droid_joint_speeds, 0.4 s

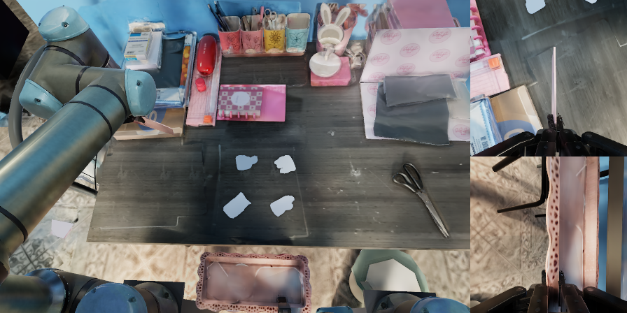R joints 185 -54 155 -191 -138 184, 43 -29 -42, 74 5 -67, 67 0 74, 11. L joints 81 -92 114 -114 -95 -78, 465 339 191, 1 -10 -100, -94 34 -4, 2. Camera 17 -2 863, 44 11 -89, 5 -99 -10

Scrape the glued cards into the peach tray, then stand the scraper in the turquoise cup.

[0.00, 0.08, 0.00, -0.08, 0.00, 0.00, 1.00, 0.00, 0.00, 0.00, 0.00, 0.00, 0.00, 1.00]
